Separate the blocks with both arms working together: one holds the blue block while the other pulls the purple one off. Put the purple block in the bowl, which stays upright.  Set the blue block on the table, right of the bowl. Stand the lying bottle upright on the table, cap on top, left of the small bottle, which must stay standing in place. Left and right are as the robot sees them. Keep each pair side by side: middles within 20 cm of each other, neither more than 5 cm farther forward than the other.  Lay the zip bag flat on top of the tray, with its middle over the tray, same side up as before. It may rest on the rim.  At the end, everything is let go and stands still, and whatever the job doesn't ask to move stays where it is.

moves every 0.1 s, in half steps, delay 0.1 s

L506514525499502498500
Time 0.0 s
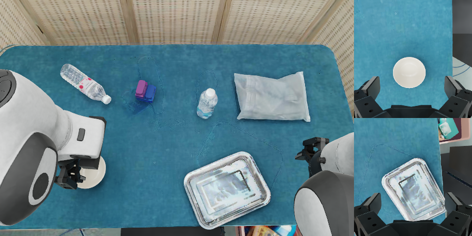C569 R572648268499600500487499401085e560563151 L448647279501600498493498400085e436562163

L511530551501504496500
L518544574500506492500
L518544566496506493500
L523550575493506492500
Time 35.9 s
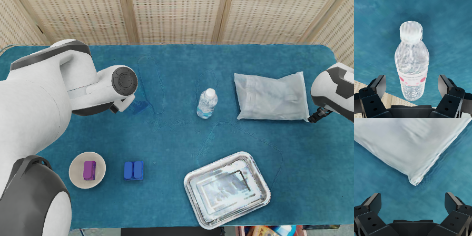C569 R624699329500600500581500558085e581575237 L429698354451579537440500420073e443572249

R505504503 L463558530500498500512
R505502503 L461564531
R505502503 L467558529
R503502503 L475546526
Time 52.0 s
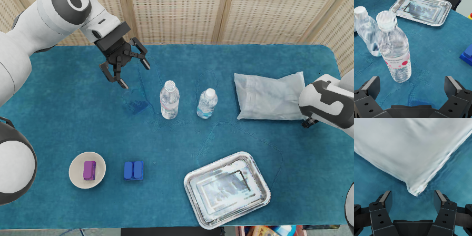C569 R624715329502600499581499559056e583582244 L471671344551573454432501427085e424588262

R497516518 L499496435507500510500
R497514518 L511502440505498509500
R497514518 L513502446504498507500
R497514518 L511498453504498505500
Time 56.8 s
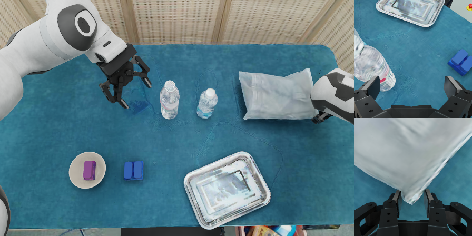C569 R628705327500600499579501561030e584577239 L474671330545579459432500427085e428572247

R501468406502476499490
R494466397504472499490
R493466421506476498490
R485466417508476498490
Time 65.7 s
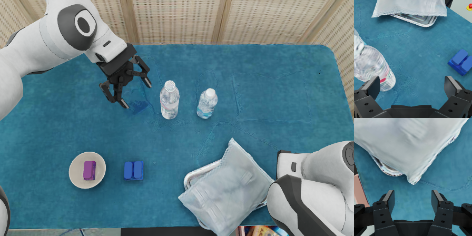C569 R583692271501600500520500598050e562555184 L474670330545579459432500427085e428572247

R497498505
R497498505
R497498505
R497498505
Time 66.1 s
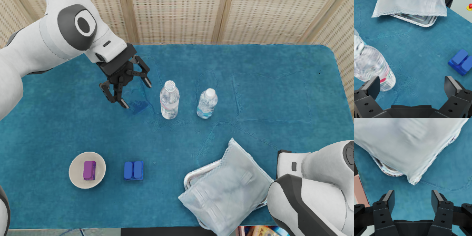C569 R583692271501600500521500598050e562555184 L474671330545579459432500427085e428572248

R499500504
hold
hold
hold
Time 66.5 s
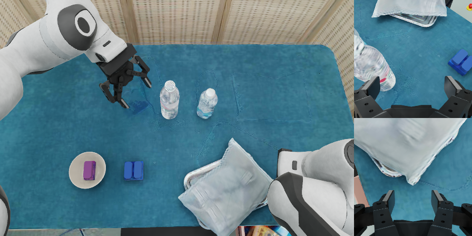C569 R583692272501600500521500598050e562555184 L474671330545579459432500427085e428572248

hold
hold
hold
hold
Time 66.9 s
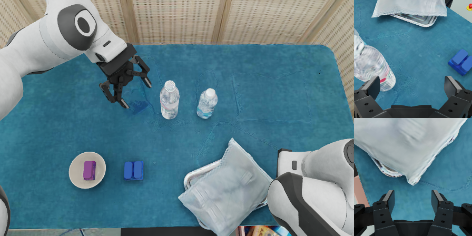C569 R583692272500600499521500598050e562555184 L474671330545579459432500427085e428572248

done
